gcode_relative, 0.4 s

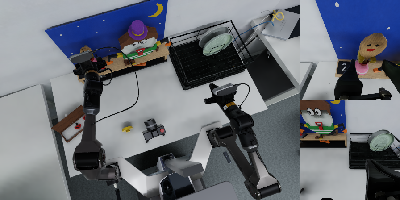R 218 -292 268, 88 1 -47, 1 -100 1, 0. L 507 208 308, 86 2 -51, 2 -100 -1, 66. Camera 23 72 1080, 26 -8 -96, -32 -95 0

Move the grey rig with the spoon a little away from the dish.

T2 G91 G1 X11.7 Y0.4 Z-6.8 A0.0 B0.0 C0.0 S65.0
